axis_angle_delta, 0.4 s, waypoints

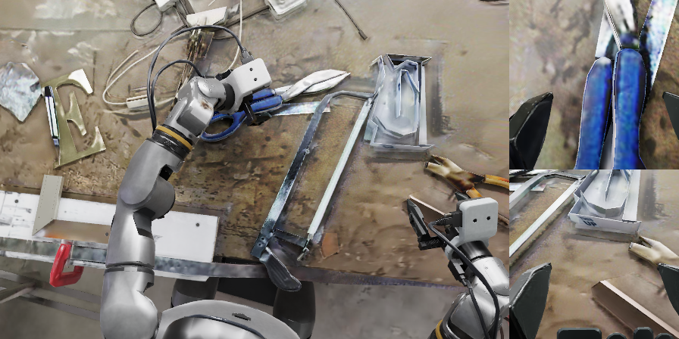R 300 -271 112, 72 34 -61, 39 -92 -5, 82. L 435 70 24, 41 -50 -76, -78 -63 0, 81. Camera 152 4 802, 18 5 -98, 25 -97 0

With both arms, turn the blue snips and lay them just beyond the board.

right position: 0.0 0.0 0.0
left position: 0.1 -0.2 -1.7; rotation: -0.88 -0.38 0.27 1.7; gripper: 8.2
